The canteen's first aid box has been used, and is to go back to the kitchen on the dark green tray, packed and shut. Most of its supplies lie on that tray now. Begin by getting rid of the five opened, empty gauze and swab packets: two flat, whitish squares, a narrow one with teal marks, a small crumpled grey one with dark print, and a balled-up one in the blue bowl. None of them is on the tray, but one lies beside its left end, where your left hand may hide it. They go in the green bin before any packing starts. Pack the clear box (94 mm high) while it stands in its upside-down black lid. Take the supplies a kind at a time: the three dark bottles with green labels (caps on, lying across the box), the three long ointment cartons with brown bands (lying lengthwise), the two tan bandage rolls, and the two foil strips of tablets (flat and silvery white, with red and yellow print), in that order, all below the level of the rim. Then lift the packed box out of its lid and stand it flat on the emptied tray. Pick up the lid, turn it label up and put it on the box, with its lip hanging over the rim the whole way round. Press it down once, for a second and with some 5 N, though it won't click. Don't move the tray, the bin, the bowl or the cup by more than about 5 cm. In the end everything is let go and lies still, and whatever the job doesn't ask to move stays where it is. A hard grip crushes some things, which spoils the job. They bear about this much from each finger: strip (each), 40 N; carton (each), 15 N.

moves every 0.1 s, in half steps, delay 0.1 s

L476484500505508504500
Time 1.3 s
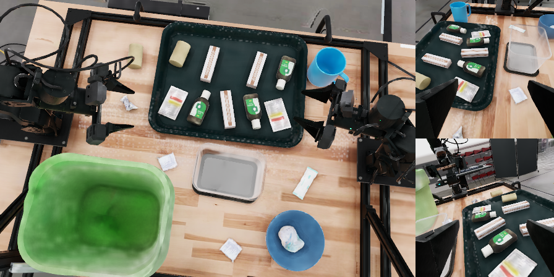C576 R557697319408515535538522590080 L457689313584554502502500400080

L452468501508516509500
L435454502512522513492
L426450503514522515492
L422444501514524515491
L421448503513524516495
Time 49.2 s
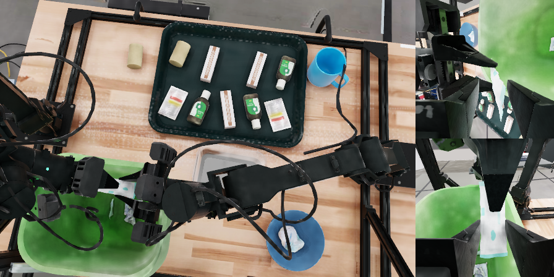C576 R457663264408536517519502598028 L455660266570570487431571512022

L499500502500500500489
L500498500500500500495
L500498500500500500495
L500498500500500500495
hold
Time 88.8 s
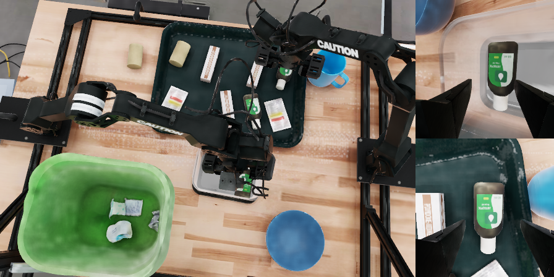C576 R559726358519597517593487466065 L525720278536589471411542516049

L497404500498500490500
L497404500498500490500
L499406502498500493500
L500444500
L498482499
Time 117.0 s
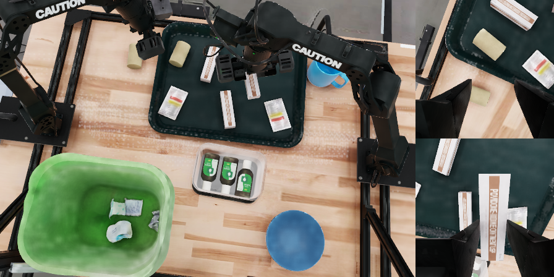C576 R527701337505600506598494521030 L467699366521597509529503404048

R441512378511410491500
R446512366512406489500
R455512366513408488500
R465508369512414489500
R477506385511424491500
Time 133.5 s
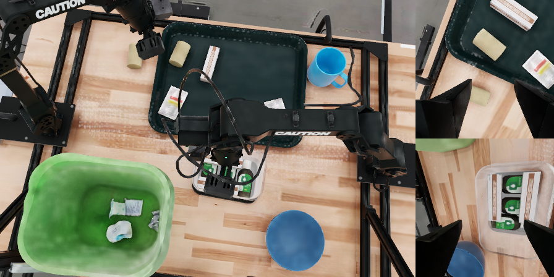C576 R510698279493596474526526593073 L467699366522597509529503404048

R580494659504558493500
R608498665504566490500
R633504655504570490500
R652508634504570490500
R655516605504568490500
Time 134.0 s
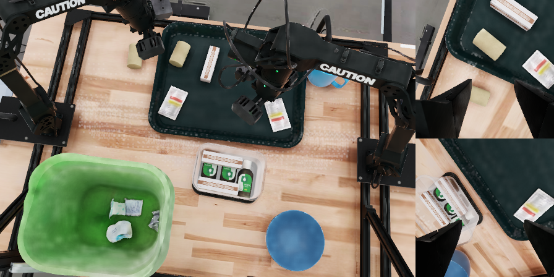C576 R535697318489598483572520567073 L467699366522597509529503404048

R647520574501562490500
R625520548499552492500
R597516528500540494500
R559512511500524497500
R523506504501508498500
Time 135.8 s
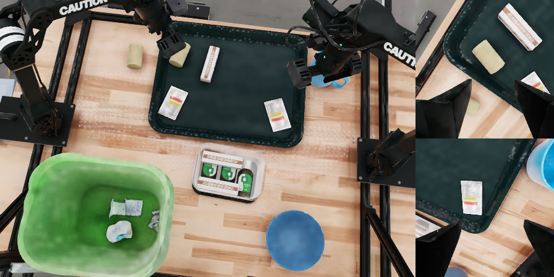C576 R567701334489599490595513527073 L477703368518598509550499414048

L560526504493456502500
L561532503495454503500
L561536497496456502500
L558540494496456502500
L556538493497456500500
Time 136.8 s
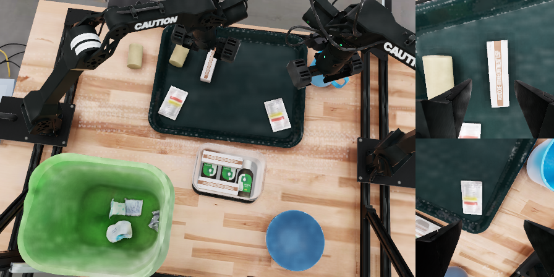C576 R567701334489599490595513527073 L503721367505599512594499467048

L514514496500488500500
L506504500
hold
hold
hold
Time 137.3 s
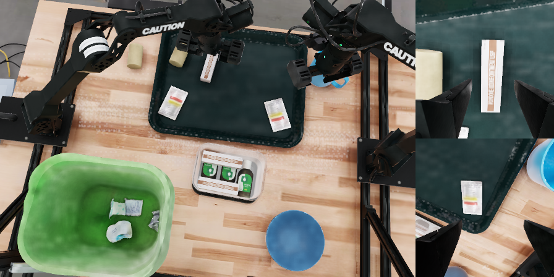C576 R567701334489599490595513527073 L505724366504599513596499474048

hold
L501506498
L501516496
L498522496
L498522496
L498522499
L498522499
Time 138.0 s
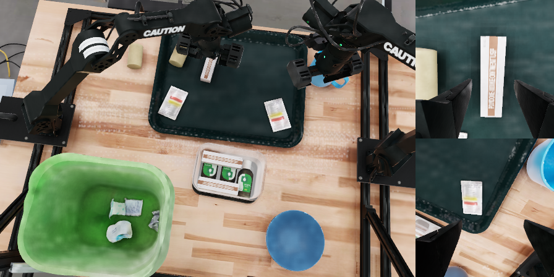C576 R567701334489599490595513527073 L505728365504599513596499473048

L500522500
L500522500
L499516502500500500495
L500504500500500500495
L500502500500500500494
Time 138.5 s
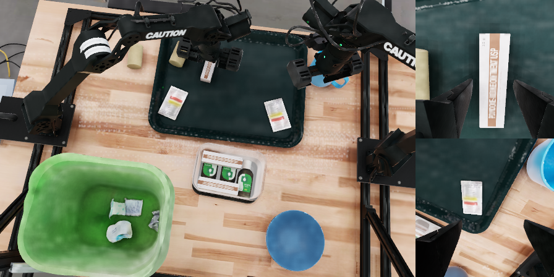C576 R567701334489599490595513527073 L505732365505599513596499473045

L500500500500500500494
L499502502500500500494
L498500499500500500494
L497502500499500502494
L500498500500500500494
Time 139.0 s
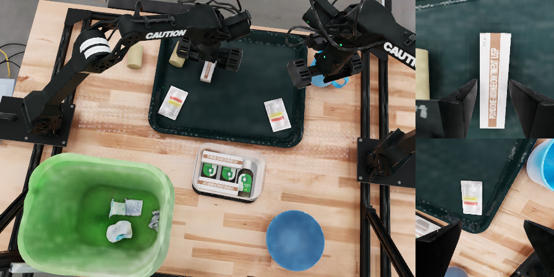C576 R567701334489599490595513527073 L505732365504599513596499473035

L502500501500500500494
L501502498500500500494
hold
hold
hold
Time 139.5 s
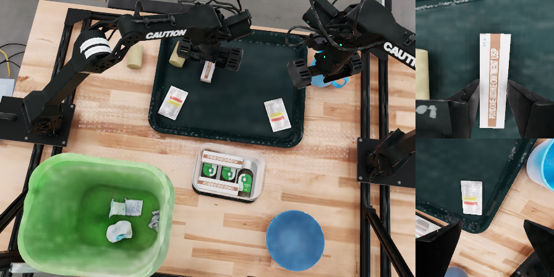C576 R567701334489599490595513527073 L505732365505599513596499473029

L497472500500500500507
L498444499
L500418500503506497500
L498412499503514497500
L500410500504520493500
L498408499504524493500
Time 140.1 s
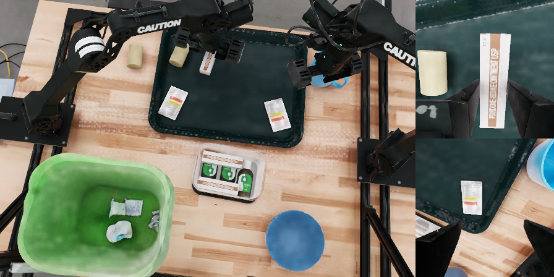C576 R567701334489599490595513527073 L505716365507599514595498468029

L500446500502516494500
L500480500
hold
hold
hold
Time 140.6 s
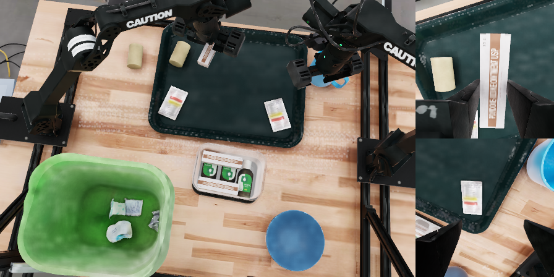C576 R567701334489599490595513527073 L505707365512598514591495459029

hold
L507500482502508501500
L526500433500530503500
L548498367500562503500
L556498310503588503500
L547498271503604503500
L527496251503610503500
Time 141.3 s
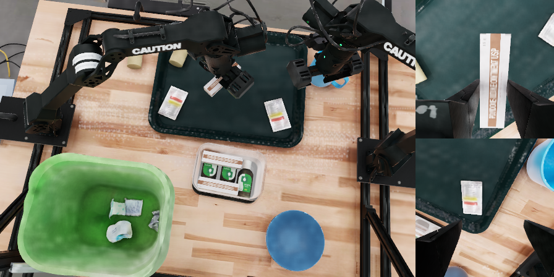C576 R567701334489599490595513527073 L513707335515599508563497422029

L504494257504610501500
L483494281504598498500
L473496329504578498500
L478498397503546500500
L491498461501518498500
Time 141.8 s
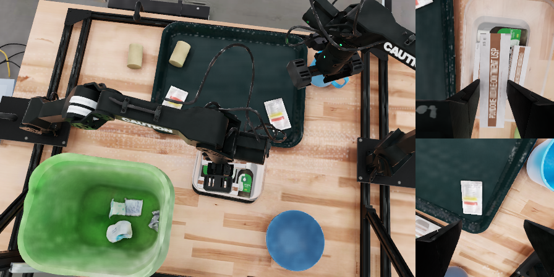C576 R567701334489599490595513527073 L511706283516599497486499401029

L500500494
hold
hold
hold
L500508500
L499516502
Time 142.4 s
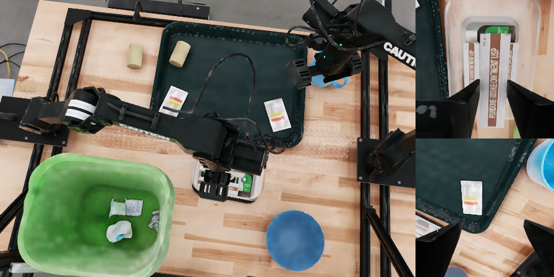C576 R567701334489599490595513527073 L510706280516599496482499402029

L499522502500500503500
L500522500
L500522500
L500526500
L502522501
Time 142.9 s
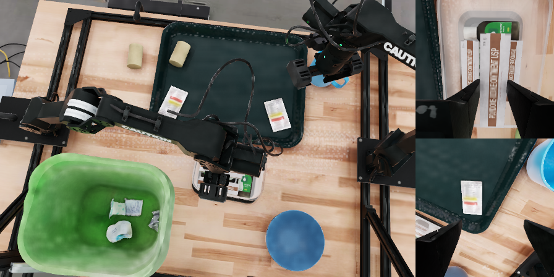C576 R567701334489599490595513527073 L510711280515599496482499402029

L500524500500500503500
L500522500
L500524500
L501522498
L503522500
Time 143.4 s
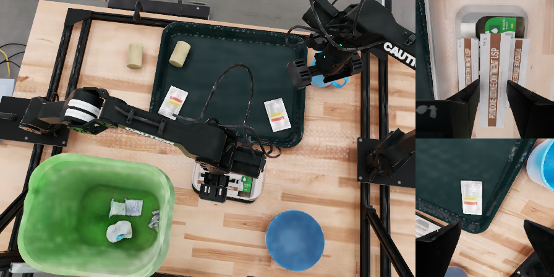C576 R567701334489599490595513527073 L510717280515599497482499402029

L501522498500500503500
L500524500
L500524500
L500524500
L500516500502500501514
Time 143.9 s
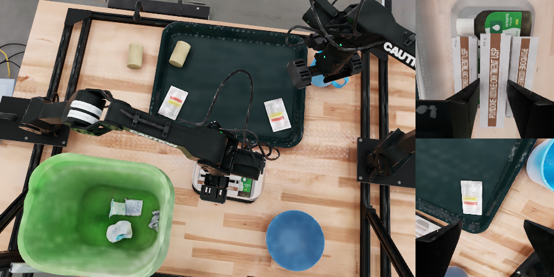C576 R567701334489599490595513527073 L510722280513599497482499402029

L502506501502500501508
hold
hold
hold
hold
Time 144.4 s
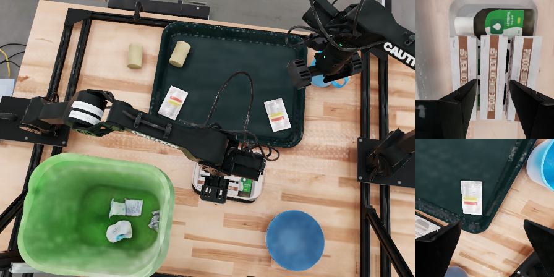C576 R567701334489599490595513527073 L510723280513599497482499402037

hold
L498470499
L497438500
L494418513498496499500
L490412523498492499500
L485426548497482497528
L477440567495474496528
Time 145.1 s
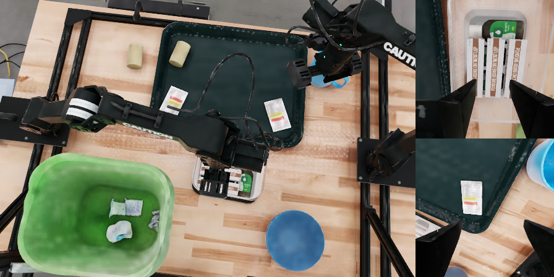C576 R567701334489599490595513527073 L509707284514599497485499401042

L486470546495482496517
L495492515
L498502496
hold
hold
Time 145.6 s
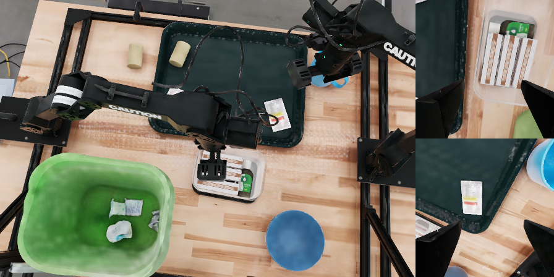C576 R567701334489599490595513527073 L507701291516599497496498400064

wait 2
L501504511500496503500
L503512548499482504500
L505524595496464507500
L500538640495448512500
L491546669493436515500
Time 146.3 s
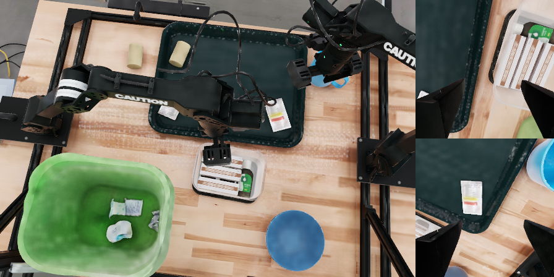C576 R567701334489599490595513527073 L507704304513599498512496401064

L473552688493426518500
L453554695491422516500
L433554691491420516500
L419552673490422515500
L415544651490428512500
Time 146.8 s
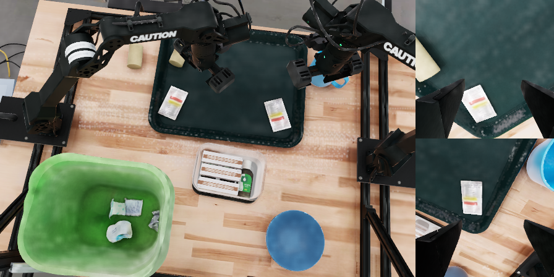C576 R567701334489599490595513527073 L497717351500600496571497429064

L418536622491440511500
L434528588492454509500
L458518548495472506500
L483506520499490502500
L497502503
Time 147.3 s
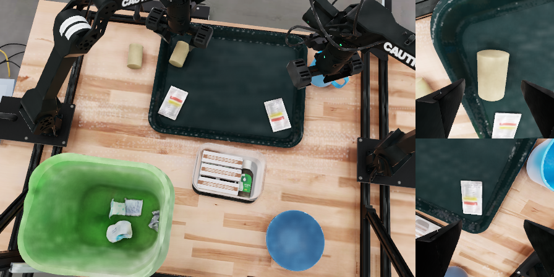C576 R567701334489599490595513527073 L482724374496599489593500464064

hold
hold
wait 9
L501508498
L503516497
L501522496
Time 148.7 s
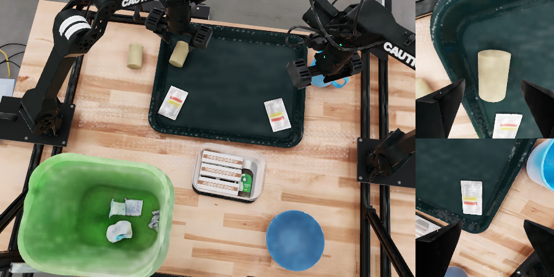C576 R567701334489599490595513527073 L482725374496599490593500464064

L501522496
L501522498
L500522500
L500522500
L500522500
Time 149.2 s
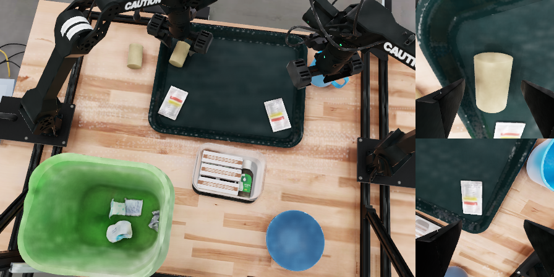C576 R567701334489599490595513527073 L482730374496599490593500463064

L500512500500498500460
L500504500500498500460
L500502500499500502473
L500502500499500502491
L498502499500500500493
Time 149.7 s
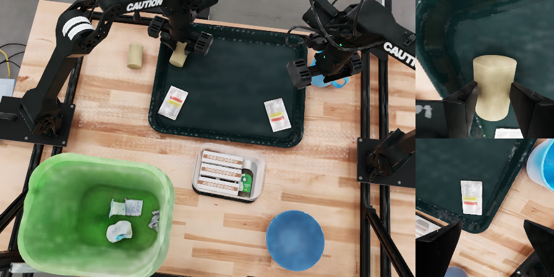C576 R567701334489599490595513527073 L482732374496599490593500464033

L500500500500500500493
L500500500500500500493
L500468500
L500438497
L509416481501496490490
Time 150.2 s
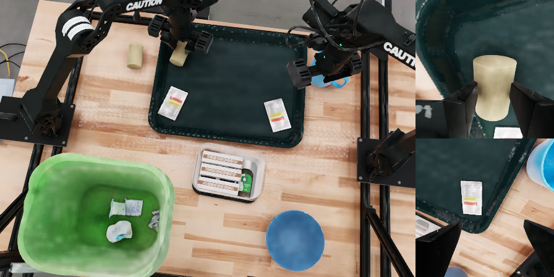C576 R567701334489599490595513527073 L483729374496599490593500464033

L516414466500492479490
L524418454502490470490
L526420451502488467490
L526422448502488467490
L527420447502488467490
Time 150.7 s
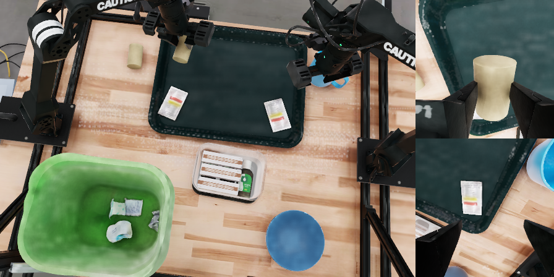C576 R567701334489599490595513527073 L487708364517598491594481471033

L516452469500492482490
L505484491500498494490
L499502502
hold
hold
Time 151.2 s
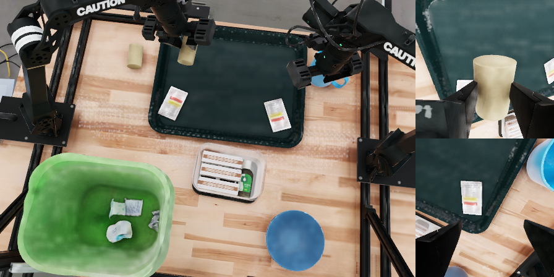C576 R567701334489599490595513527073 L490700359528596492593471475033

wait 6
L511500491
L537500469500498497490
L573498437500498494490
L602500398498498493490
L617502361497498492490
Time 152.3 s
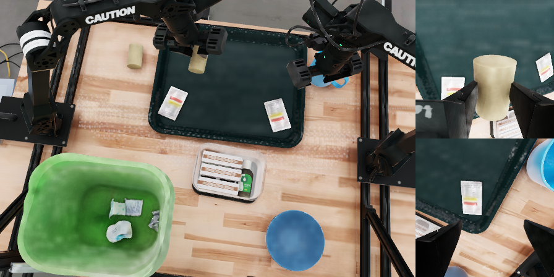C576 R567701334489599490595513527073 L500700350530595493592469476033

L619504328492498491490
L609504303489498488490
L588504288486498488490
L564506291487498491490
L542506314487498494490
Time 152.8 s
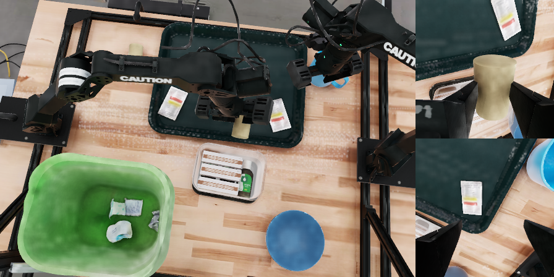C576 R567701334489599490595513527073 L525702304537592487590461479033

L522506352488498495490
L510502408493498496490
L503502466
hold
hold
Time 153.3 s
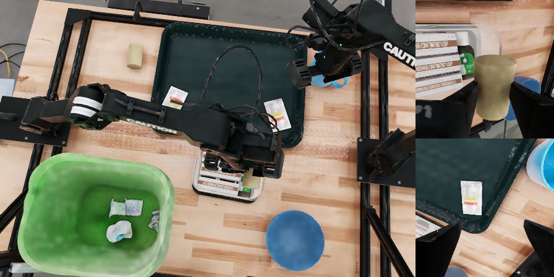C576 R567701334489599490595513527073 L529703278540590482589457483033

hold
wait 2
L500510500
L500518497
L501526498
L500524500
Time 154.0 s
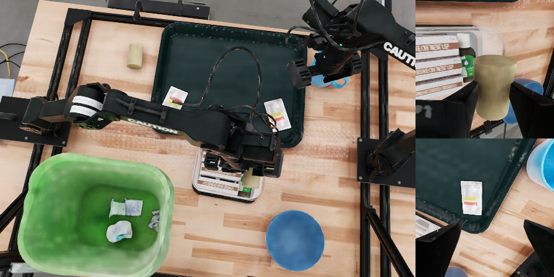C576 R567701334489599490595513527073 L529706279540590482589457483033

L500522500500500503490
L501522498
L500524500
L500526503
L500526500
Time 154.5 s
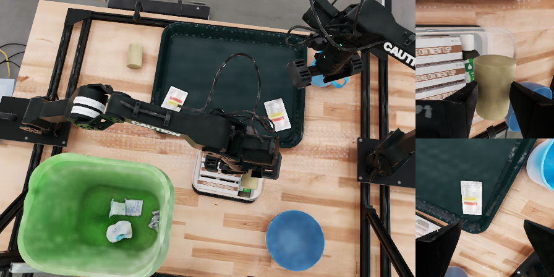C576 R567701334489599490595513527073 L529712279539590483589458483033

L501522498502500501490
L500524500
L500524500
L502528501
L502524501500500503490
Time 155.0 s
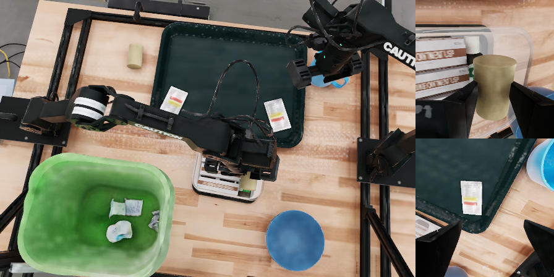C576 R567701334489599490595513527073 L529717279539591483589459483033

L502514501500500503515
L500506500499500502515
L500500500500500500511
hold
hold
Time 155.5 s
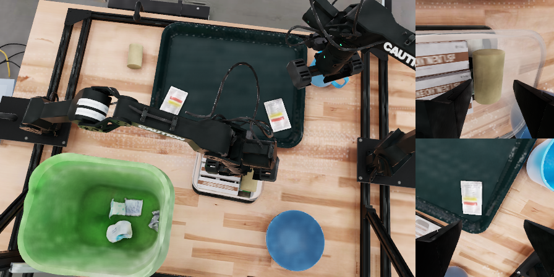C576 R567701334489599490595513527073 L529720279537591483590460483046

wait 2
L500474500500500497500
L497450500498500496500
L497426503498500493500
L493420505498500493500
L483422520504496495519
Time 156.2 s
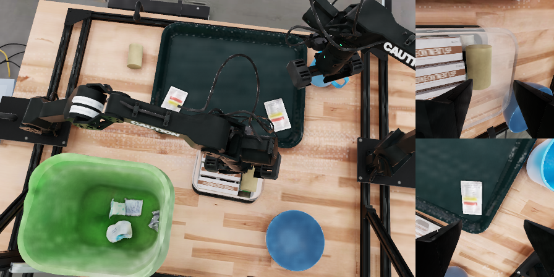C576 R567701334489599490595513527073 L529709279540590483589457483046

L472428529510492498519
L480458523508494499511
L492486509
hold
hold
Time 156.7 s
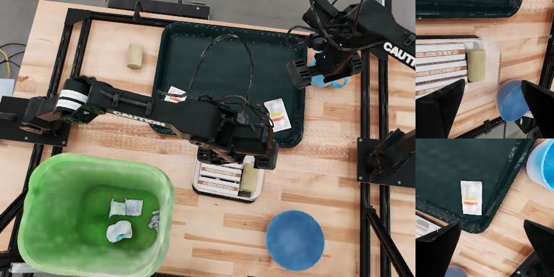C576 R567701334489599490595513527073 L526698283543590488588456484065

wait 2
L501504514
L497512550505498504500
L489524604511494509500
L473534651514494515500
L451546685516492519500
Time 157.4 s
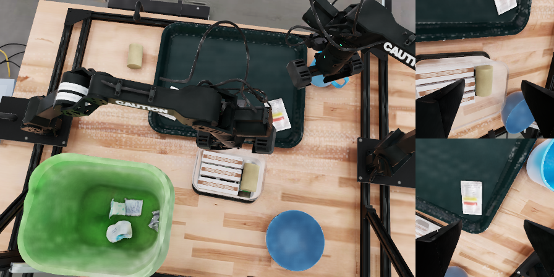C576 R567701334489599490595513527073 L524701297539592492590460484065

L424550707516492522500
L395554710513492525500
L364554703509492526500
L339556683502492528500
L324552655498492527500
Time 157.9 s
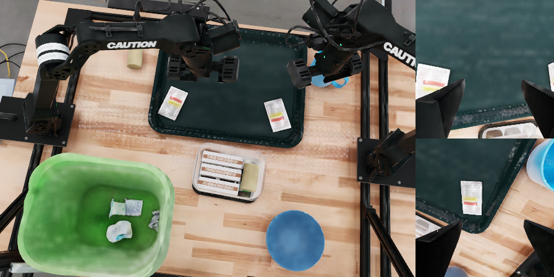C576 R567701334489599490595513527073 L499714347519598503597481488065

L320548619495494524500
L326544585492494522500
L344538555488496516500
L369530532490496512500
L402520516492496506500
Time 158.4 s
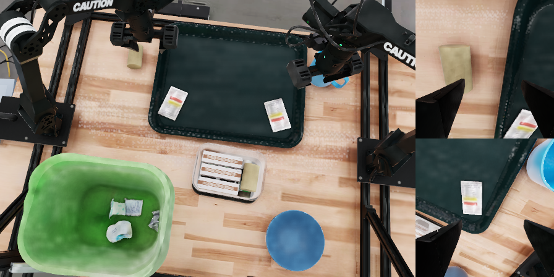C576 R567701334489599490595513527073 L457724371501600496600498494065

L442512506496498505500
L477504502
hold
hold
hold
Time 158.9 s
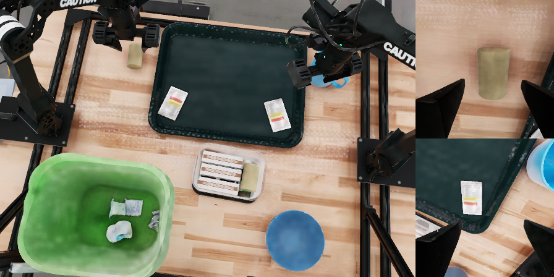C576 R567701334489599490595513527073 L447726372499600493600500495065

hold
L503508500
L503516500500498500500
L501522498
L501522498
L501520498
L501522498
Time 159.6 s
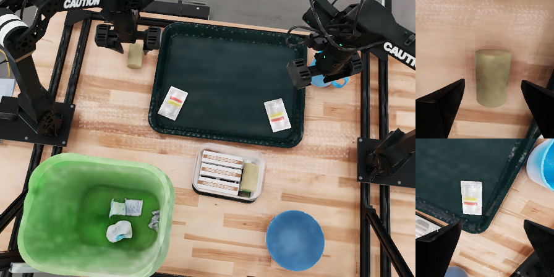C576 R567701334489599490595513527073 L448730372500600493600500495065

L500522500
L499522502
L500514500500498500460
L498506499498498499460
L498502499498498499473
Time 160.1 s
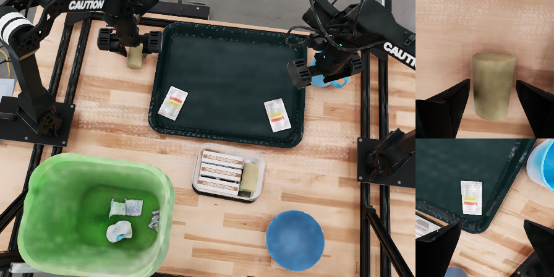C576 R567701334489599490595513527073 L448734372500600493600500496043

L498502499499500502491
L500500500502500501493
L500500500500500500493
L498500499500500500493
L501466498
